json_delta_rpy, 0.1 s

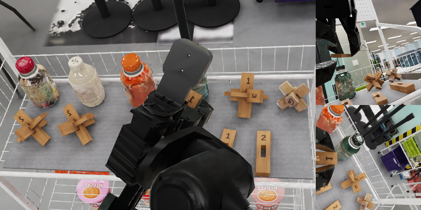R 575 -86 153, 75 -9 -65, -37 -88 -30, 24. L 490 -48 142, 90 -42 12, 23 23 -95, 27. Camera 151 -202 733, 56 24 -79, 14 -97 -19

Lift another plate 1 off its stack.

{"right": {"position": {"x": 0.2, "y": -0.8, "z": 0.1}, "rotation": {"roll": -0.2, "pitch": -0.1, "yaw": 0.0}, "grip": 0.00}, "left": {"position": {"x": -0.7, "y": 0.2, "z": 0.2}, "grip": 0.30}}
